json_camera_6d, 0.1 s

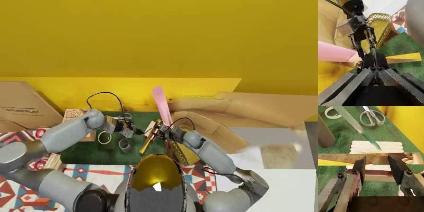R -31 157 1219, -71 -8 70, 46 -80 37, 40. L -84 157 1090, 80 30 51, -41 90 12, 3. Camera 1261, 1 -42 -91
{"right": {"position": [-0.031, 0.157, 1.219], "rotation": [-0.534, -0.590, -0.606, 0.462, -0.804, 0.375], "gripper": 0.040}, "left": {"position": [-0.084, 0.157, 1.090], "rotation": [0.431, 0.304, -0.850, -0.410, 0.905, 0.116], "gripper": 0.003}}

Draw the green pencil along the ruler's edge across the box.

{"right": {"position": [-0.029, 0.159, 1.222], "rotation": [-0.540, -0.591, -0.600, 0.464, -0.803, 0.374], "gripper": 0.040}, "left": {"position": [-0.092, 0.173, 1.083], "rotation": [0.428, 0.303, -0.852, -0.413, 0.903, 0.113], "gripper": 0.000}}
